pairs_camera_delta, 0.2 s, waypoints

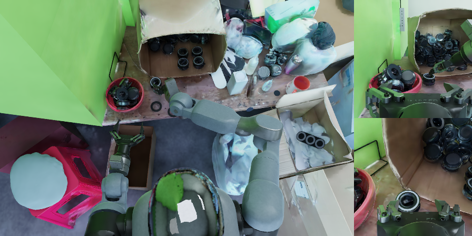R -83 -185 1328, -34 -44 83, 90 -42 15, 73. L -205 13 1165, 11 -83 55, 99 10 -4, 103. Camera 1257, -1 -33 -94

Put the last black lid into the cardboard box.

R: position x=-20 y=+16 z=+16 rotation rx=-0.1 ry=-1.3 rz=-4.0 grip=+1
